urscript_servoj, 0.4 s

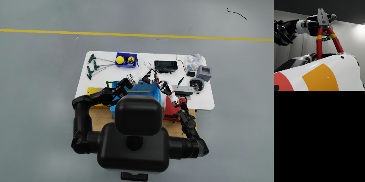R joints 11 -18 66 83 -54 7 23, 436 -130 334, 9 84 54, 98 -17 9, 10, tips -40 133 182, -44 168 202, -47 126 145, -65 132 133, -87 137 128. L joints -66 13 -29 -95 71 16 35, 442 -109 415, 2 -97 -25, 93 -8 35, 27, tips 36 106 197, 39 169 208, 41 119 149, 61 124 139, 84 127 136. Camera -169 -10 1284, 50 2 -87, 6 -100 2
servoj([0.1850, -0.3227, 1.1543, 1.4562, -0.9446, 0.1156, 0.3987]) # right
rq_move(228) # right
set_thumb([-0.040, 0.133, 0.182]) # right
set_index([-0.044, 0.168, 0.202]) # right
set_middle([-0.047, 0.126, 0.145]) # right
set_ring([-0.065, 0.132, 0.133]) # right
set_little([-0.087, 0.137, 0.128]) # right
servoj([-1.1499, 0.2336, -0.5016, -1.6620, 1.2305, 0.2808, 0.6110]) # left
rq_move(187) # left
set_thumb([0.036, 0.106, 0.197]) # left
set_index([0.039, 0.169, 0.208]) # left
set_middle([0.041, 0.119, 0.149]) # left
set_ring([0.061, 0.124, 0.139]) # left
set_little([0.084, 0.127, 0.136]) # left

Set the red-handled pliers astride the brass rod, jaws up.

servoj([0.1822, -0.3256, 1.1569, 1.4449, -0.9353, 0.1262, 0.4121]) # right
rq_move(191) # right
set_thumb([-0.040, 0.131, 0.183]) # right
set_index([-0.044, 0.170, 0.202]) # right
servoj([-1.1508, 0.2332, -0.4997, -1.6615, 1.2292, 0.2832, 0.6104]) # left
rq_move(255) # left
